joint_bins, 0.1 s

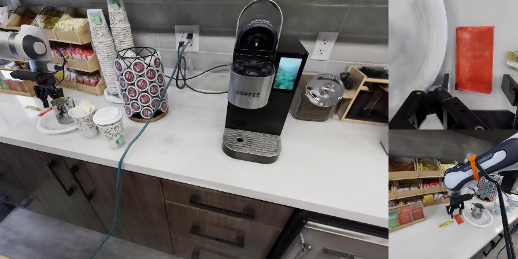R joints 24 61 1 -61 4 110 21, 634 321 7, -25 -1 -97, -3 100 0, 70. Camera 78 -567 478, 76 24 -61, 29 -96 0

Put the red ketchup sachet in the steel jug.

128 127 128 125 128 130 128 84
